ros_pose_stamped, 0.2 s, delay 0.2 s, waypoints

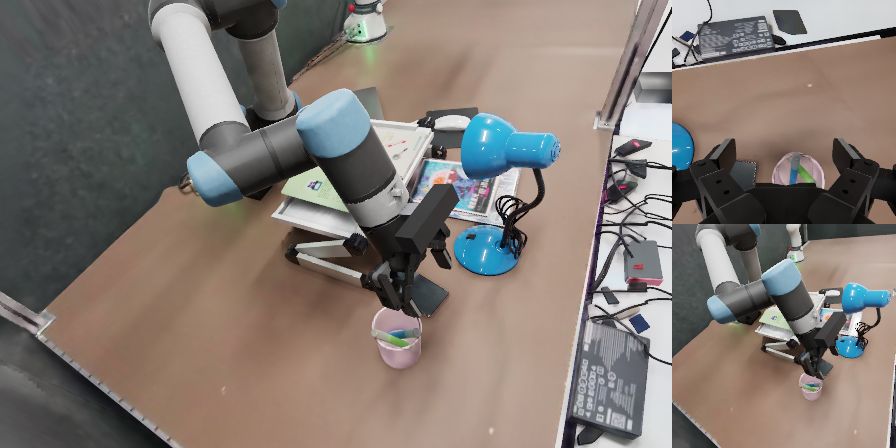R 692 -319 252, 40 -4 -92, -17 -99 -3, 85. Camera 796 -599 729, -45 52 -72, 86 47 -20
pose: {position: {x: 0.6920, y: -0.3194, z: 0.2516}, orientation: {x: 0.975, y: -0.084, z: 0.203, w: 0.002}}
gripper: {position: 0.0846}

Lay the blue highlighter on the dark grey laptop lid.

pose: {position: {x: 0.6375, y: -0.3254, z: 0.1771}, orientation: {x: 0.965, y: -0.148, z: 0.213, w: 0.031}}
gripper: {position: 0.0847}
